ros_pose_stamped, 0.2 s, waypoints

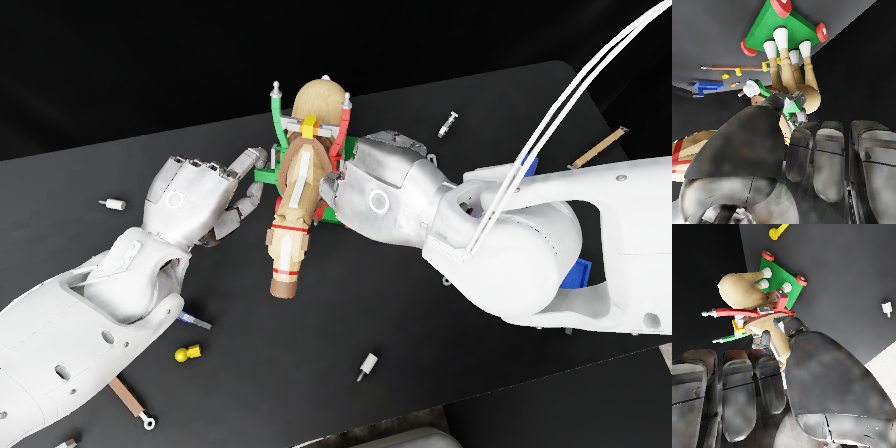R 471 -38 261, 61 -8 -78, -52 -79 -32, 17, tips -38 -88 192, -35 -109 192, -18 -80 94, 2 -81 88, 23 -81 82. L 549 84 178, 50 -55 -67, 67 -24 70, 16, tips -37 87 192, -38 112 193, -17 77 97, 3 78 91, 24 78 85. Camera 265 36 727, 33 -7 -94, -21 -98 0
right_pose: {position: {x: 0.4710, y: -0.0377, z: 0.2609}, orientation: {x: -0.890, y: 0.317, z: -0.321, w: 0.067}}
right_gripper: {position: 0.0168}
right_thumb: {thumb_x: -0.0378, thumb_y: -0.0876, thumb_z: 0.1917}
right_index: {index_x: -0.0352, index_y: -0.1092, index_z: 0.1916}
right_middle: {middle_x: -0.0183, middle_y: -0.0797, middle_z: 0.0939}
right_ring: {ring_x: 0.0018, ring_y: -0.0806, ring_z: 0.0878}
right_little: {little_x: 0.0230, little_y: -0.0812, little_z: 0.0818}
left_pose: {position: {x: 0.5490, y: 0.0844, z: 0.1779}, orientation: {x: 0.783, y: 0.468, z: 0.082, w: 0.400}}
left_gripper: {position: 0.0158}
left_thumb: {thumb_x: -0.0373, thumb_y: 0.0873, thumb_z: 0.1916}
left_index: {index_x: -0.0377, index_y: 0.1124, index_z: 0.1932}
left_middle: {middle_x: -0.0172, middle_y: 0.0773, middle_z: 0.0974}
left_ring: {ring_x: 0.0026, ring_y: 0.0776, ring_z: 0.0914}
left_little: {little_x: 0.0241, little_y: 0.0783, little_z: 0.0850}

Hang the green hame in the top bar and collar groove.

right_pose: {position: {x: 0.4710, y: -0.0376, z: 0.2609}, orientation: {x: -0.890, y: 0.317, z: -0.321, w: 0.066}}
right_gripper: {position: 0.0193}
right_thumb: {thumb_x: -0.0375, thumb_y: -0.0882, thumb_z: 0.1914}
right_index: {index_x: -0.0350, index_y: -0.1085, index_z: 0.1913}
left_pose: {position: {x: 0.5491, y: 0.0844, z: 0.1778}, orientation: {x: 0.784, y: 0.468, z: 0.082, w: 0.400}}
left_gripper: {position: 0.0000}
left_thumb: {thumb_x: -0.0376, thumb_y: 0.0867, thumb_z: 0.1918}
left_little: {little_x: 0.0240, little_y: 0.0784, little_z: 0.0850}
